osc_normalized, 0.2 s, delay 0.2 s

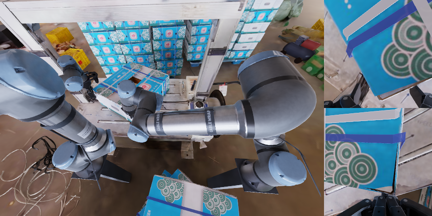R 265 245 142, 16 21 -97, -38 -89 -25, 0. L 466 593 137, 17 11 -98, -82 -53 -20, 88. Camera -115 3 757, 59 7 -80, 7 -100 -4

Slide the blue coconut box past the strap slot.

[0.019, 0.002, 0.007, 0.000, 0.000, 0.000, 1.00, 0.009, 0.001, 0.007, 0.000, 0.000, 0.000, -1.00]
